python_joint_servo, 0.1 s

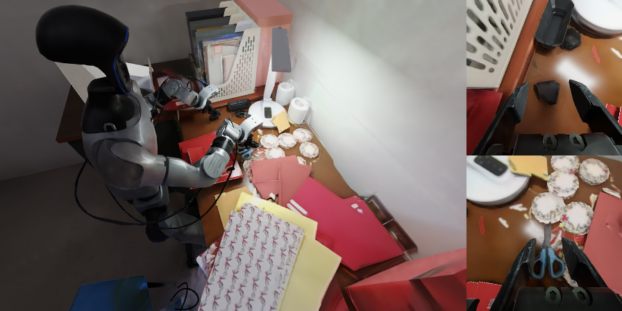R joints -65 -8 52 28 85 34 -51, 381 39 47, 64 16 -75, 23 -97 0, 37. L joints -8 37 20 -22 -79 71 52, 282 271 41, 62 20 -75, 32 -95 1, 60. Camera 150 -427 647, 18 57 -80, 95 -30 0
right.servo_j([-1.131, -0.146, 0.903, 0.497, 1.487, 0.598, -0.890])
right.gripper.move(0.037)
left.servo_j([-0.142, 0.643, 0.341, -0.383, -1.379, 1.237, 0.908])
left.gripper.move(0.060)

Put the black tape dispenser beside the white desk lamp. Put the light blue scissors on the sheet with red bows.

right.servo_j([-1.121, -0.124, 0.935, 0.552, 1.444, 0.566, -0.841])
right.gripper.move(0.036)
left.servo_j([-0.127, 0.639, 0.321, -0.376, -1.326, 1.209, 0.866])
